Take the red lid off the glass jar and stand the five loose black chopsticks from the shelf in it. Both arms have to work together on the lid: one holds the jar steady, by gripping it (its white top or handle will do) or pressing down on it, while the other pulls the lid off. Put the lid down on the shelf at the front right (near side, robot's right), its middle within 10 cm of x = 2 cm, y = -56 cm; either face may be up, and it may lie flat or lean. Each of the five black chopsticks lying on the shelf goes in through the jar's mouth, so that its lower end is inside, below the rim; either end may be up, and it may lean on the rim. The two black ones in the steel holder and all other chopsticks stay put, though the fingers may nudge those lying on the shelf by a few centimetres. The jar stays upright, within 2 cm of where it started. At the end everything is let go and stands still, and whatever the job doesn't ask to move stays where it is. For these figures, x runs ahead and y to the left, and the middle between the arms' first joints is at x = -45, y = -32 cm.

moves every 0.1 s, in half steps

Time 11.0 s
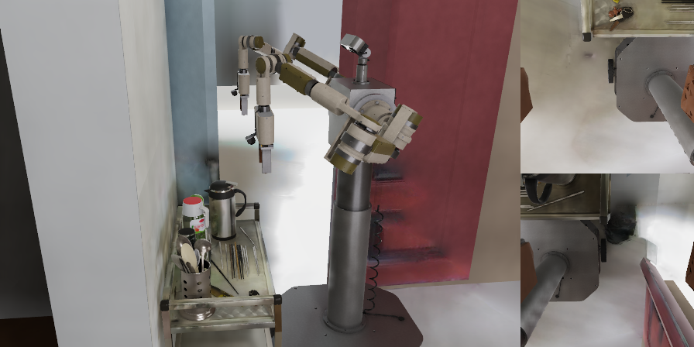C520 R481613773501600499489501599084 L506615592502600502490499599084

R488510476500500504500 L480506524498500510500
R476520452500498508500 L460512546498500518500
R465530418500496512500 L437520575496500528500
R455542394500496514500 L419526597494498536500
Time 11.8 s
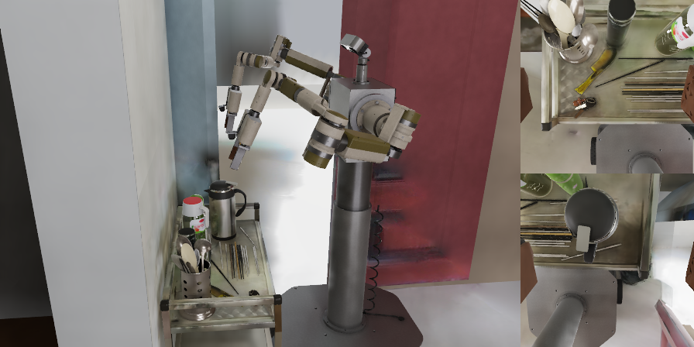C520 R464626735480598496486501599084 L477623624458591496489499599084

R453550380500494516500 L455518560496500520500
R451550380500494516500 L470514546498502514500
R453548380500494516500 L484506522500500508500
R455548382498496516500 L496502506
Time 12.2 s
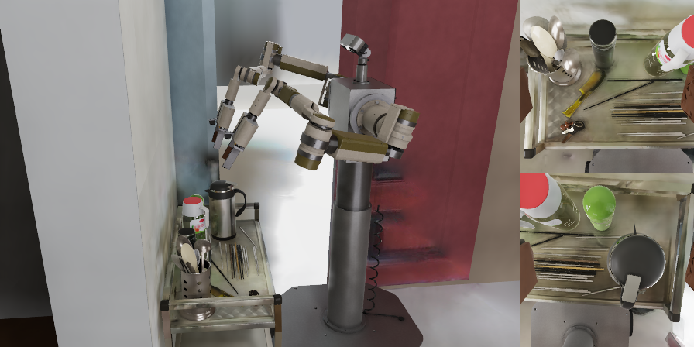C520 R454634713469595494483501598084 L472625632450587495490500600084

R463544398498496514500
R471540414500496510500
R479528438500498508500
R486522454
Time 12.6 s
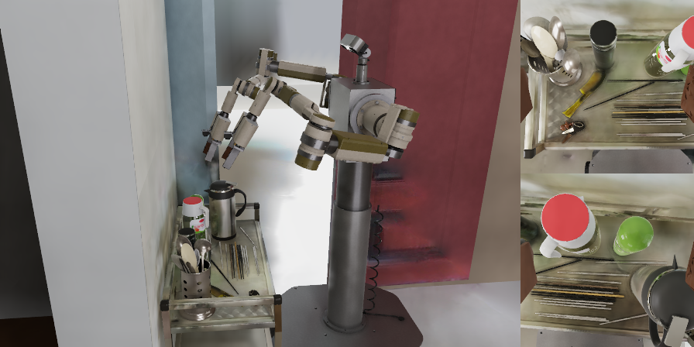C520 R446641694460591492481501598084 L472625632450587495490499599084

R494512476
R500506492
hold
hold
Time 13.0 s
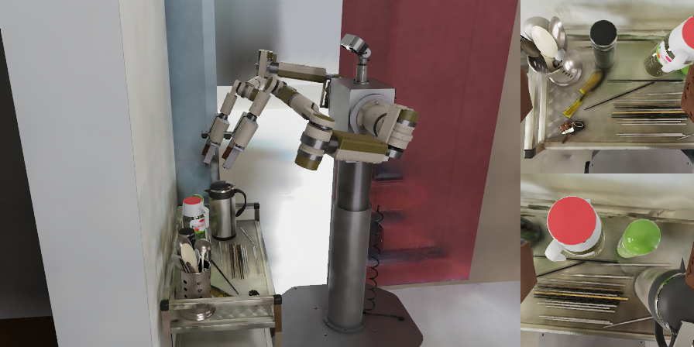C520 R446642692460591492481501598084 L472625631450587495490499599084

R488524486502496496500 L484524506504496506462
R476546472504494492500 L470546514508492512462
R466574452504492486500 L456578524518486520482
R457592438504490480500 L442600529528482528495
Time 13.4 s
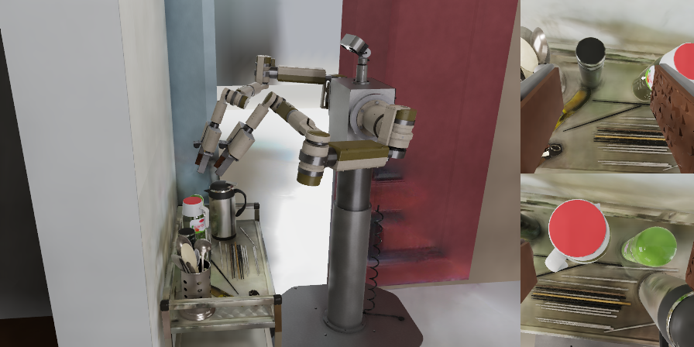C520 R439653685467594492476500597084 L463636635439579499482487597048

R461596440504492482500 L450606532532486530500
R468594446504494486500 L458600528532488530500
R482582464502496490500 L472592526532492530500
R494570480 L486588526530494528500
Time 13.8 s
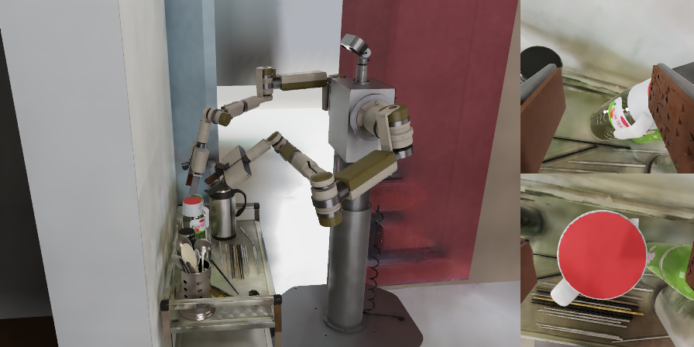C520 R432670676476597492472501596084 L454654642421561511481459589046

R496548492 L498580526524500528500
R500532494 L504572530520504530500
R500516498 L510564526514508530500
R502506500 L514560524506512532500
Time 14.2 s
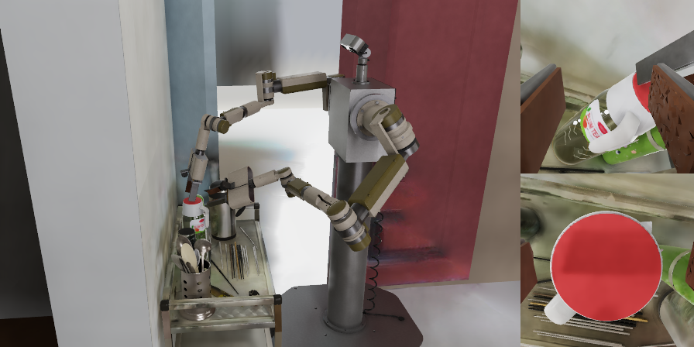C520 R432675675476597493472501596084 L454666648411541521494444583046

L516556522496516534500
L518552524486520534500
L518546522476524538500
L520542522470528540500
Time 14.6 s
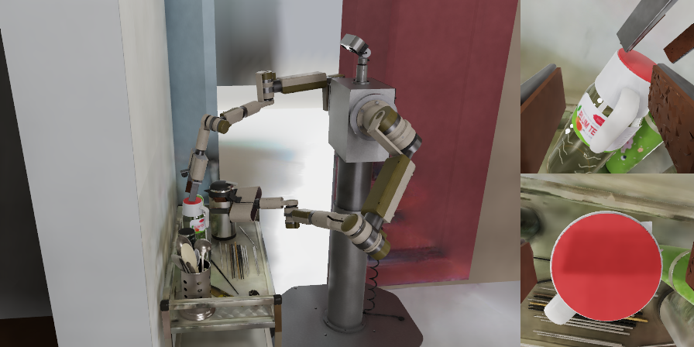C520 R432675675476597493472501596084 L457676654408515535526457587046

L516538520464528540500
L510532518458526542500
L500530518462522538500
L492530518466520532500
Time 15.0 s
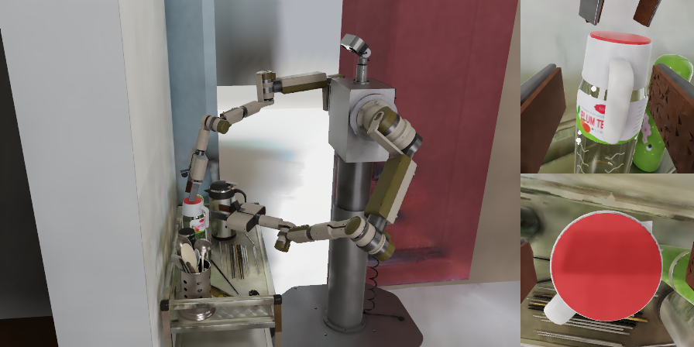C520 R432675675476597493472501596084 L459683658413502549549493587046

L480526520480512518500
L470522520496502504500
L482512514
L496502506
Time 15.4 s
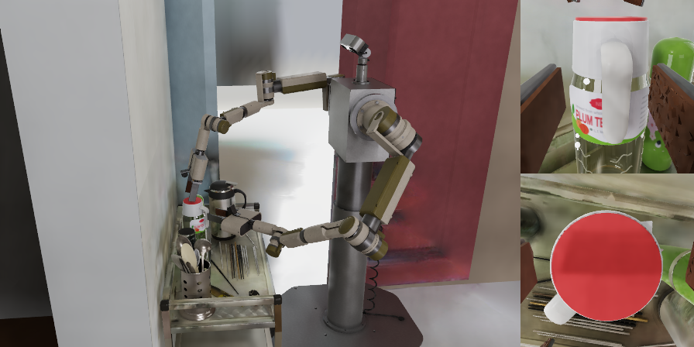C520 R432675675476597493472501596084 L455687661414500552552499586046

hold
hold
R500506498 L488504512500496500500
R500510496 L474510526500492500500
R500512496 L466510536500492500500
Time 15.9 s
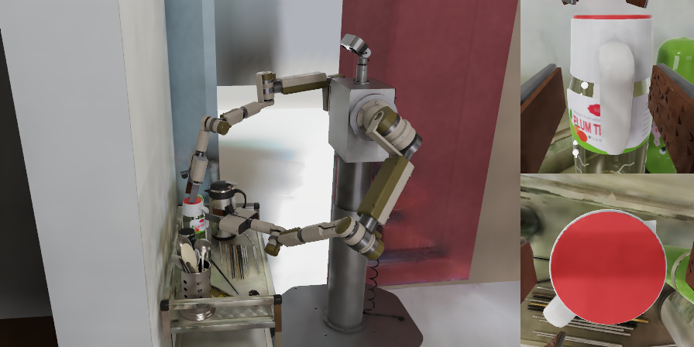C520 R432677675476597493472500596084 L451688664413500549549500587046

R500512496 L462508536500494500500
R500512498 L466506530
R502512498 L472504522
R502508500 L484500510500500500460
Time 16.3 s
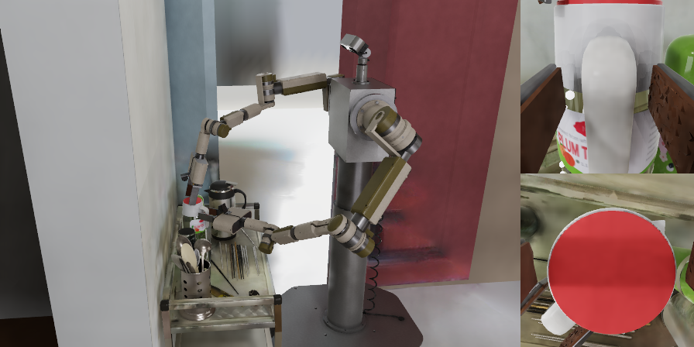C520 R432679674476597493472500596084 L445690669411500547547500589046

L496498502500500500460
L500500500500500500475
L500500500500500500483
L500500500500500500483
L500500500500500500483
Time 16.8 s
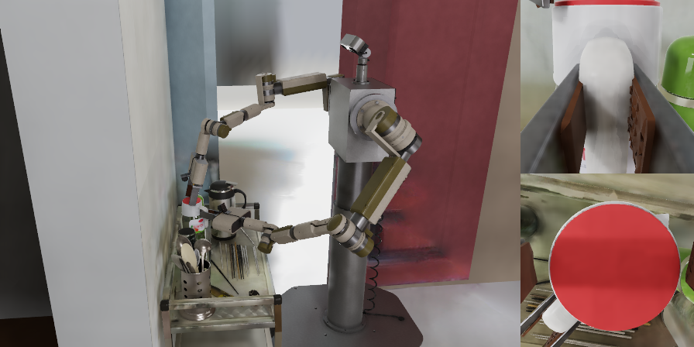C520 R432679674476597493472500596084 L444690669412500547547500588018

R498500500500500500473
R498500500500500500473
R500500500500500500487
R502500500500500500487
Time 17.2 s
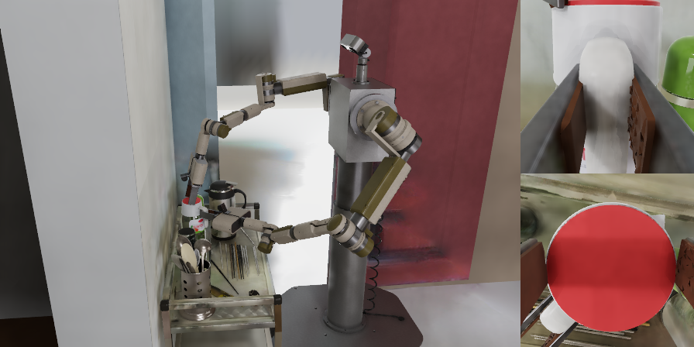C520 R432679675476597493472500596071 L444690669411500547547499589018

R500500500500500500487
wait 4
R500496500
R500490500
R500484500
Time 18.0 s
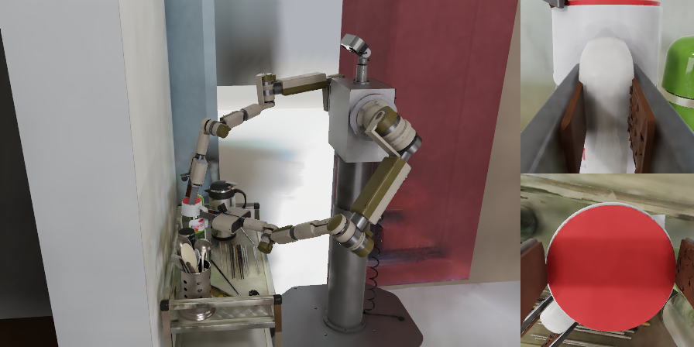C520 R432679675476597493472500596071 L444690669412500547547500588018

R500482500
R500482500
R500480498
R500488500
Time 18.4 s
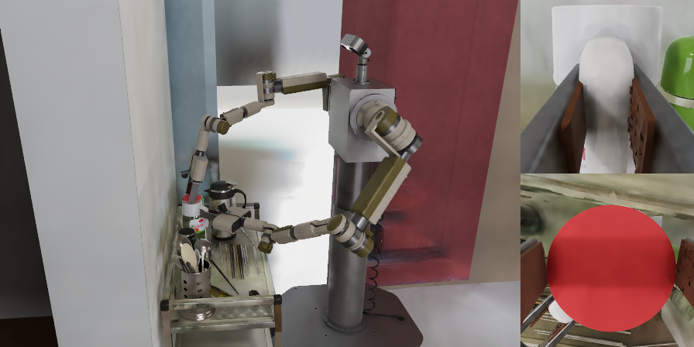C520 R432676674477597493472501596071 L445690670412500547547500588018

hold
hold
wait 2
R526494506506496496490 L500500500500500500529
R554486514512492494490 L500500500500500500529
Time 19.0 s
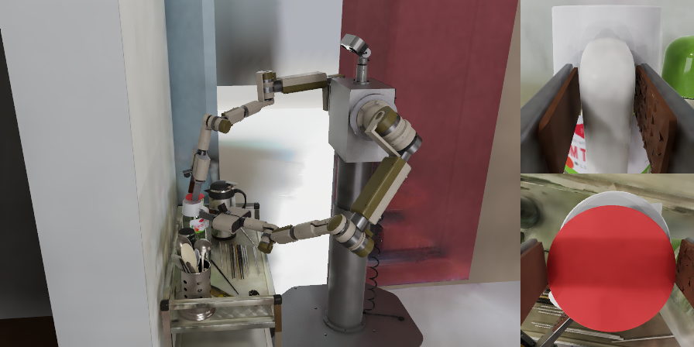C520 R437675675479598495470498595071 L445690670412500547547500588038

R586484531520486490490 L524500486500498500517
R610488547524480488490 L548502472
R616506555524478490490 L556518466492486492500
R613522565524478490490 L554528462486474486500
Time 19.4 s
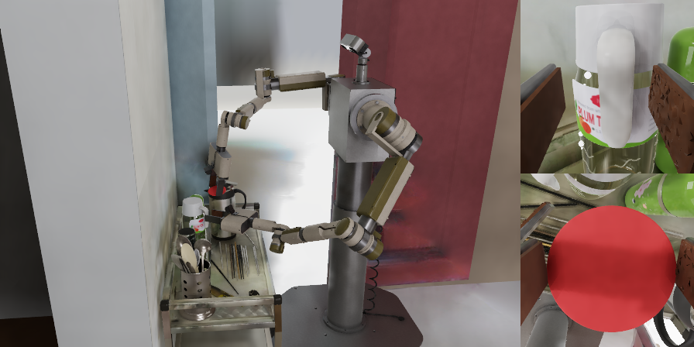C520 R459673685485598510456484588071 L453690664408504539539503592046

R609536563520478492490 L546538466482472476500
R607552561516478492490 L536544466476470470500
R605564563512476492490 L530546468468474464500
R603568561506476492490 L530550470464480460500
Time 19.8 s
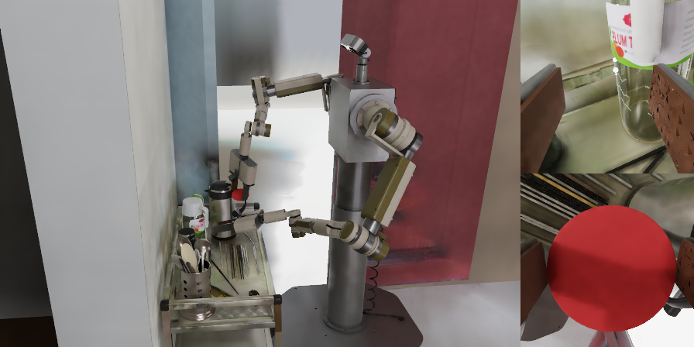C520 R482684698488597519441478577071 L460701655407532515522517596046

R601572565500480492490 L530550468456492458500
R597574571496484494490 L530548470448500454500
R585578581490494494490 L532546466446510450500
R573580589486504494490 L532542470446522448500
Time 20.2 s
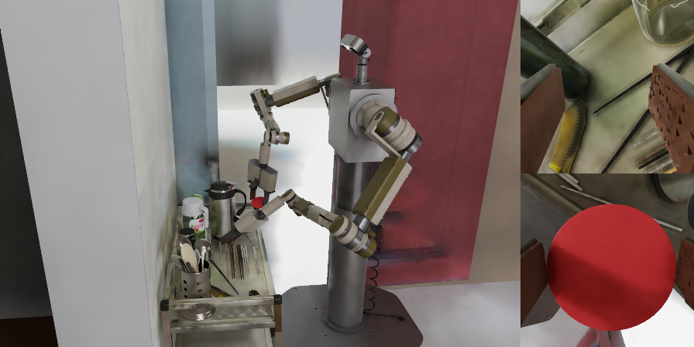C520 R500699713490599513433484573071 L468712647425566498537544582046

R553584602486518498490 L530538464448528446480
R539586608484528500490 L532532468453532444480
R511588612484538504490 L532528466459538442492
R489590612484546508490 L534526468465542440500
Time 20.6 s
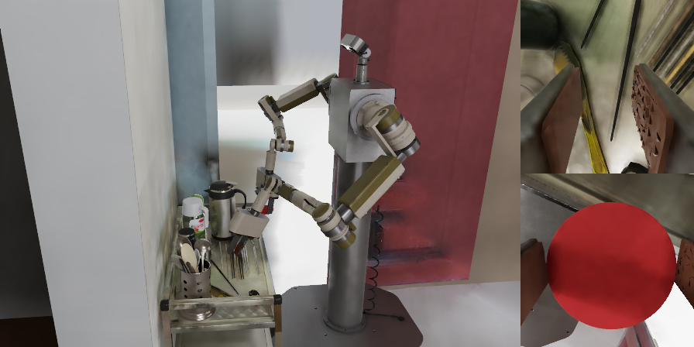C520 R505717733489599501452494588071 L476720640458590486575543550027

R453590592484542514490 L532524468473544440500
R425588569482538520490 L534526472483544436500
R434582541488526516490 L526538476492540444500
R454578524496512508490 L520550484502534452500
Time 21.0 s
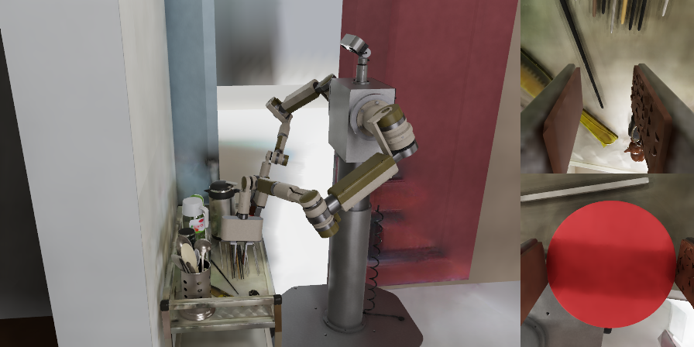C520 R491734745477597494474500597071 L482727634495598484598508517027

R476560504498504504490 L512560490502518472500
R492546502 L502564498500504492500
R500532500 L502550500
R500522500 L504532502
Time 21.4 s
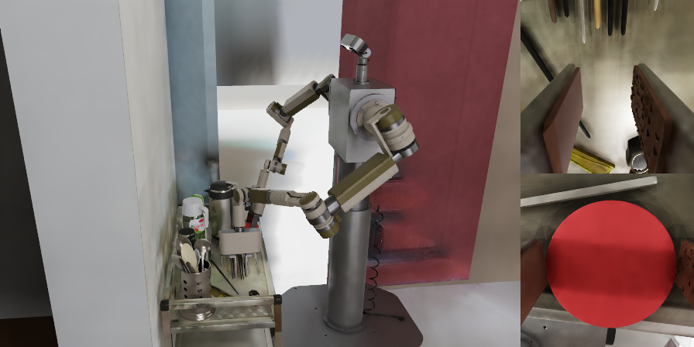C520 R489743745476597494476500597071 L483738633502599484599500512026

R500514500 L502514500
R500512500 L502504500
R500506500500500500514
R500502500500500500514
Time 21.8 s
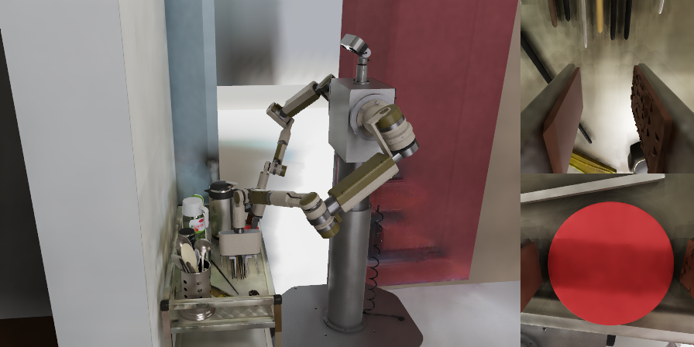C520 R489745745476597494476500597078 L483739633502599484599500512026

R500500500500500500506
hold
hold
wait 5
R502476500 L502506504500500500482
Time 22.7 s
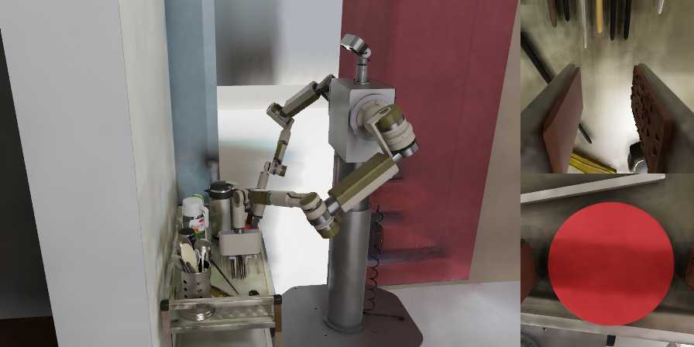C520 R490744745476597494475500597084 L483740633502599484599500512020

R504454498 L506510506500500500482
R512438496 L504512504502500500494
R514430496 L502512502
R512442496 L502510500
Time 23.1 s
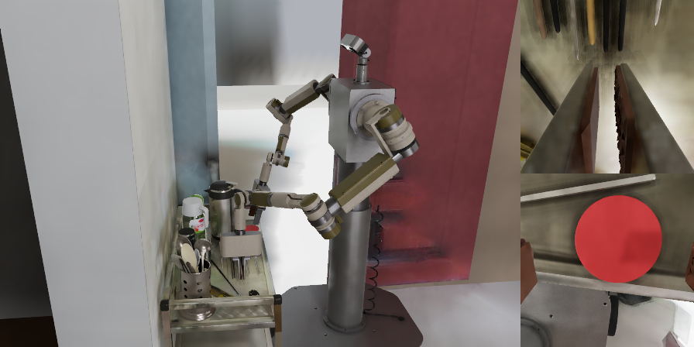C520 R493732744477597494475500597084 L484742634502599485599500512008

R510454496 L500510500
R504476498 L500506500
R500494498
hold
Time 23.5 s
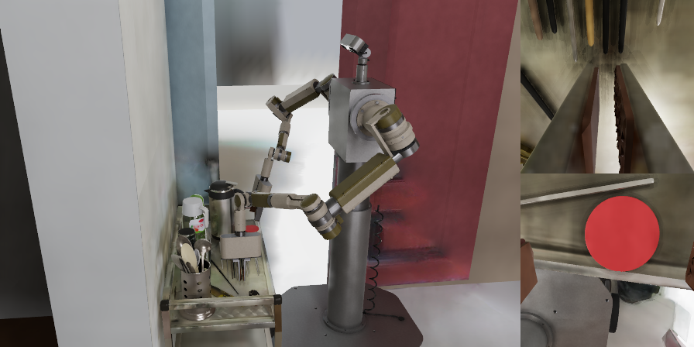C520 R494728743477597493475501597084 L484743634502599485599500512008

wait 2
L500502500
L500504500
L500504500
L500506500
L500506500
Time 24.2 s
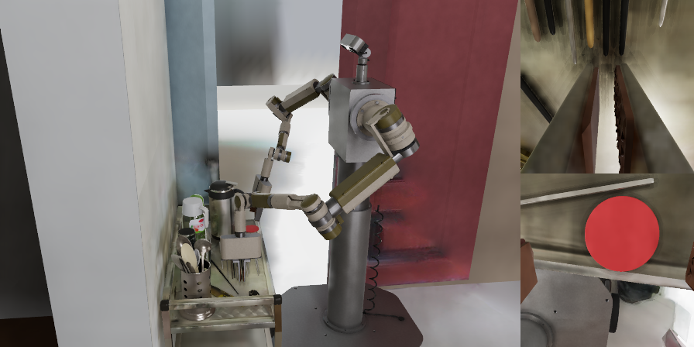C520 R494728743477597493475501597084 L484744634502599485599500512008

L500504500
L500504500
hold
L500504500
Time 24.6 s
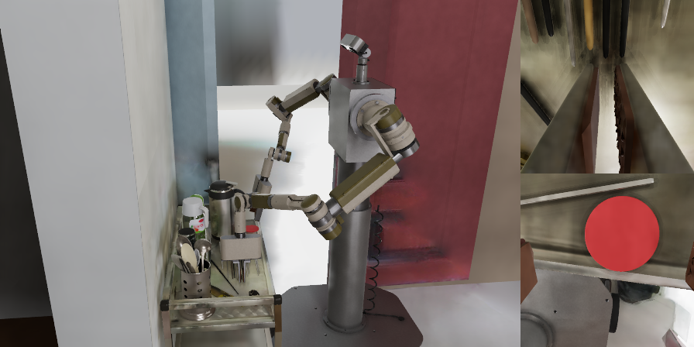C520 R494728743477597493475501597084 L484745634502599485599500512008

hold
L500504500
hold
L500504502
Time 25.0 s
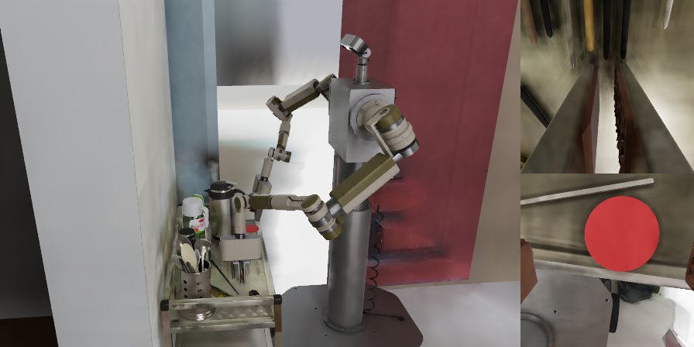C520 R494728743477597493475501597084 L484745634502599485599500512008

L500504500
L500504500
L500500500
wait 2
L502498500
L502496498
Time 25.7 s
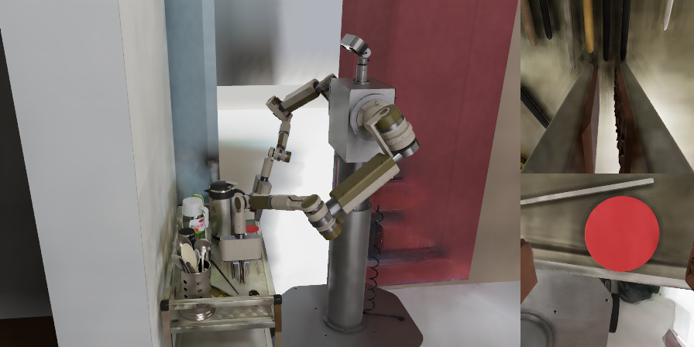C520 R494728743477597493475501597084 L484745634502599485599500512008

hold
hold
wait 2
L498500506
L498500512
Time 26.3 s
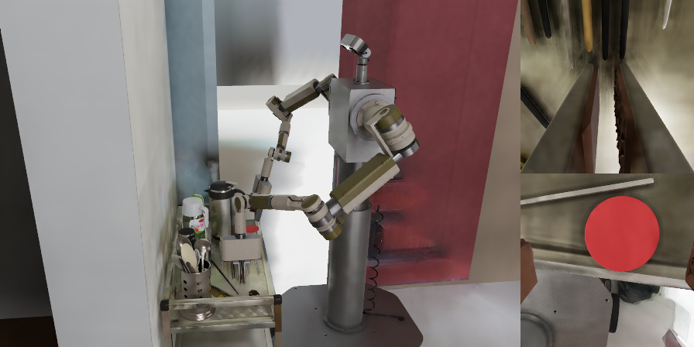C520 R494728743477597493475501597084 L484745634502599485599500512008

L498500514
L498500514
L498500514
L498500514
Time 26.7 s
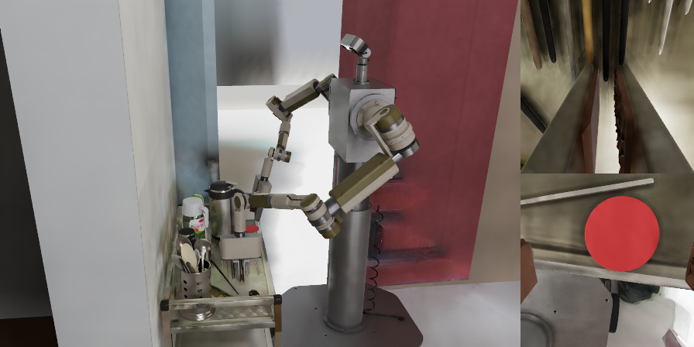C520 R494728743477597493475501597084 L484745637502599485599500512008

L500500508500500500492
L500500502500500500492
hold
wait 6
R504480504500504490500 L486480498
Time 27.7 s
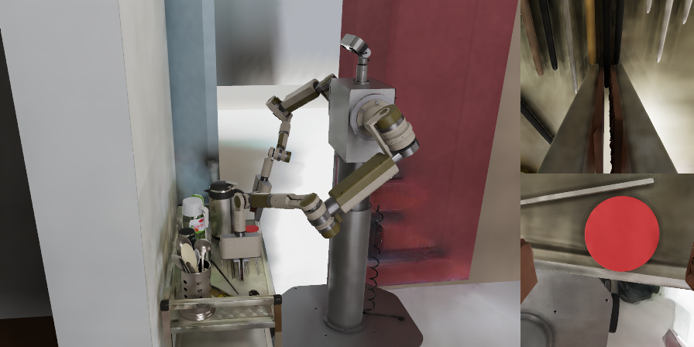C520 R495728744478597494476501597084 L483745638502599485599500512002

R508460508498506482500 L470460498500502500498
R508420506494504474500 L448426504492518510498
R514392504494502466500 L434402507484532518499
R500368492490496472500 L430388515482538522498
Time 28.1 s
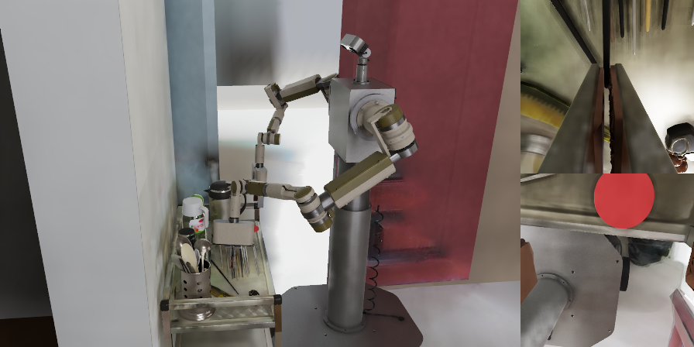C520 R498714745498600492479508598084 L474732637494598479600506500002

R490358480486490480500 L430382517480540522499
R466360472484490496500 L434380523478540524499
R444366466482492508500 L438380527478540526499
R422380463478500518500 L442378531478540526499
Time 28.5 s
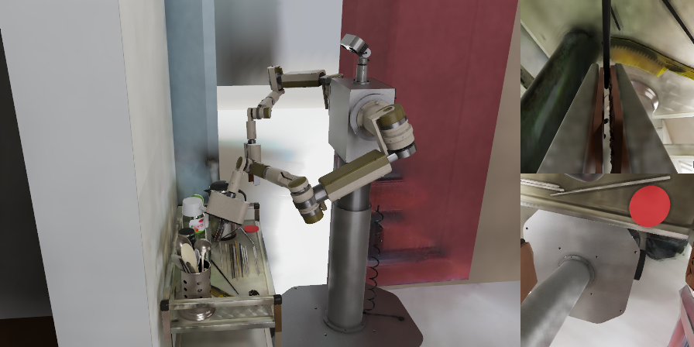C520 R491683738503598478473522594084 L459704642467589468591521464002

R406392459474508524500 L446376532478538526499
R396408457470516524500 L450376534478538528498
R388418455468520524500 L452376536476538528499
R382432455464520522500 L458374540476534528499
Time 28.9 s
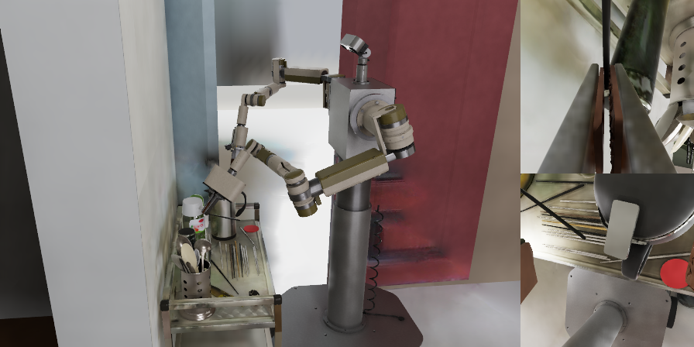C520 R469664728484588456478540589084 L448677649441573467572529436002

R378444453462520520500 L460372540478532530499
R376456455464518518500 L462372542478530532499
R376462453462516516500 L464374540478528532499
R394472461466514514500 L466374542480526532499
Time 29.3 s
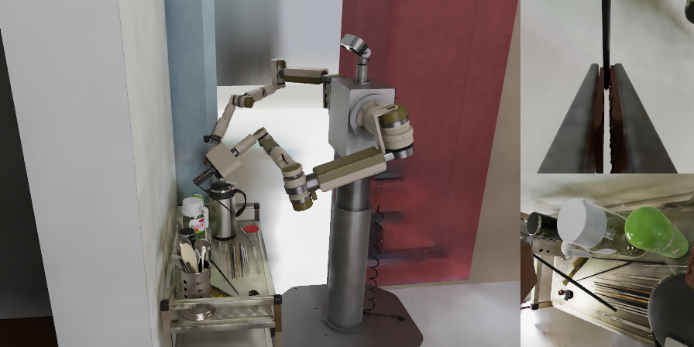C520 R442652718465569437483561577084 L440650657419552472548530418002

R410478467472514512500 L466372542480524532499
R436484475480510508500 L468372544480522534499
R454488482484506506500 L470374546480522536499
R478494492492502504500 L472376546474526536499
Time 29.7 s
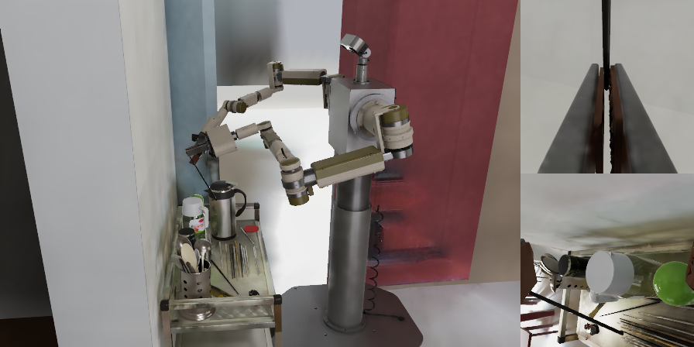C520 R429649713457557430483571568084 L433623667405525482525525406002

R496502498 L474378546470526538499
L480406536466524536499
L484434526462522530498
L490478510474512518498
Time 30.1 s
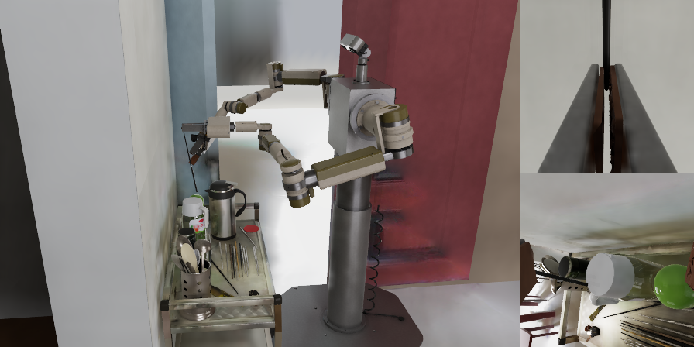C520 R429649713457557430483571568084 L429604675400498496504504400002

L496510502486506510499
L498514502494502504499
L498506498
hold
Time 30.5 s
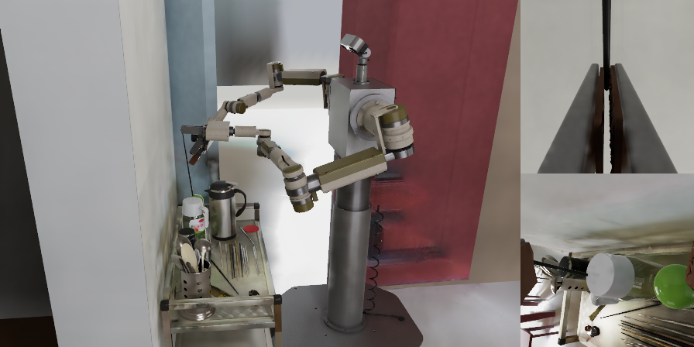C520 R429649713457557430483571568084 L428607675400496498502500400002

hold
hold
L504522500
L508546500
L508584500
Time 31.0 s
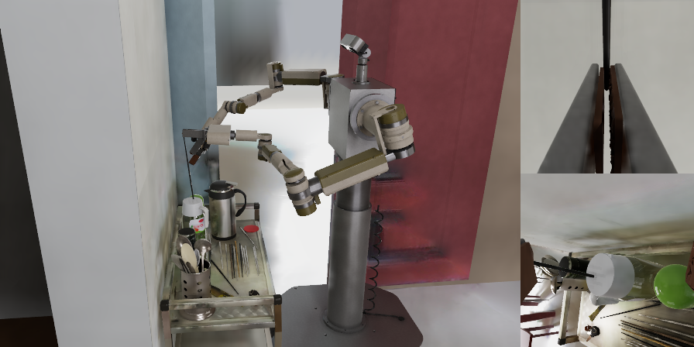C520 R429649713457557430483571568084 L429612675400495498502500400002

L508608500
L510624498
L514628500
L514632500
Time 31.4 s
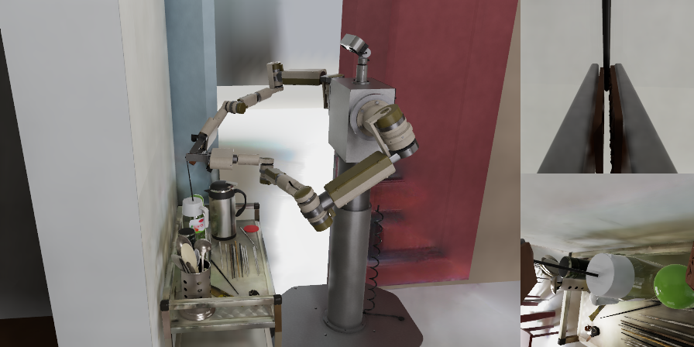C520 R429649713457557430483571568084 L431637675400495498502500400002

L514632500
L514624498
L514618500
L512596500
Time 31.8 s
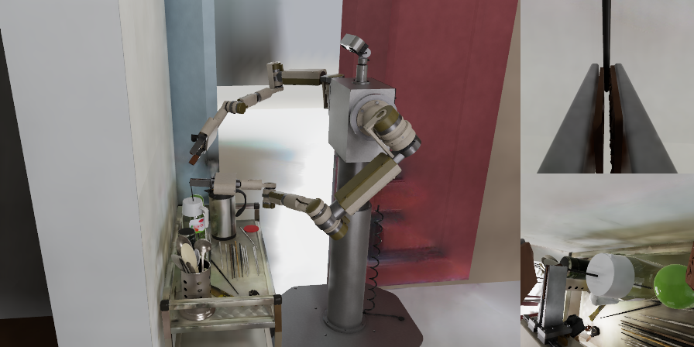C520 R429649713457557430483571568084 L434662675400495497503500400002

L510578500
L508552500
L506536500
L502522500500500498523
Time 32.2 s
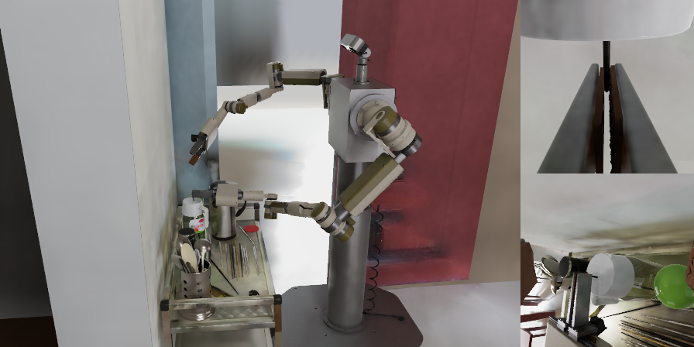C520 R429649713457557430483571568084 L435672675400495497503500400008

L502514500500500498523
L500506500500500500510
hold
hold
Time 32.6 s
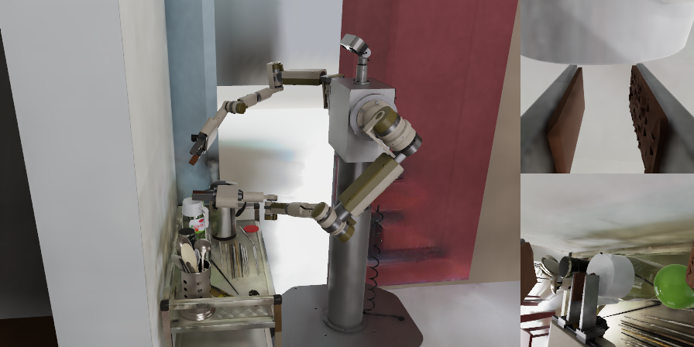C520 R429649713457557430483571568084 L435673675400496497503500400024

hold
hold
L528490500504498498500
L556480498508496498500
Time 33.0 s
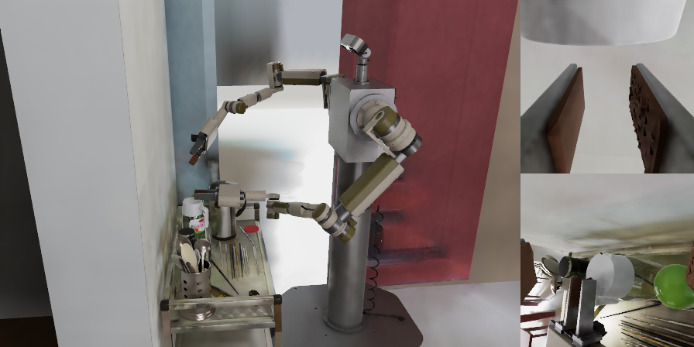C520 R429649713457557430483571568084 L439671675400496496504502400024

L568498485532484482500
L568520469556468468500
L568542461560462459500
L566560457556462453500
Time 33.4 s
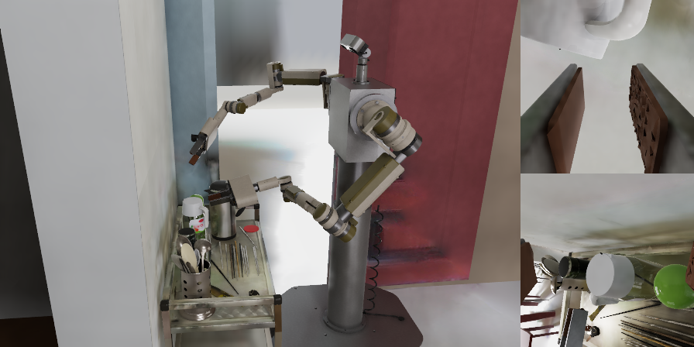C520 R429649713457557430483571568084 L454678667406526477532534411024

L564576449548460448500
L563588443540462444500
L559598439536462444491
L557604433534460446490
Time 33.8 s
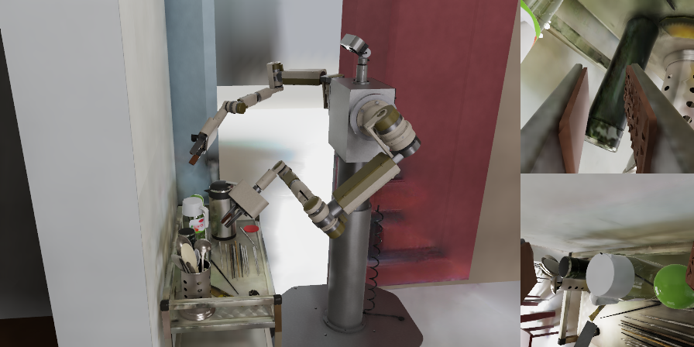C520 R429649713457557430483571568084 L468699655436569467570536439017

L555598432532454448500
L553594430532448448500
L549586438534442452500
L546578444534438456500
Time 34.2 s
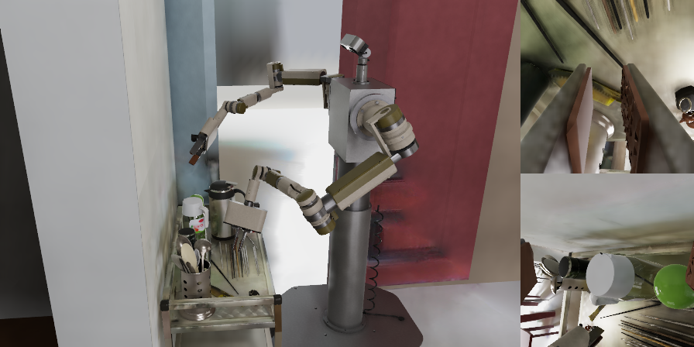C520 R429649713457557430483571568084 L480719643480594473597515481015

L536580458530442466500
L526584466526446474500
L514578480514470486500
L504572490504492494500
